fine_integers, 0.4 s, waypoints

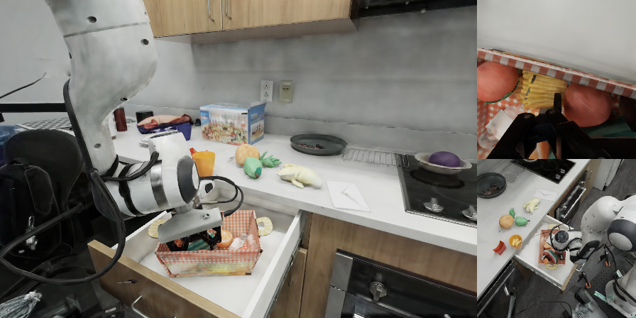R 430 91 85, 12 -10 -99, -86 49 -15, 63. Camera 169 -334 556, 64 67 -36, 72 -69 -1
43016,9123,8501,-15433,26704,-2299,6258

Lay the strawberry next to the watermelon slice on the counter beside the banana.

43822,9547,6863,-15366,26514,-2148,6159
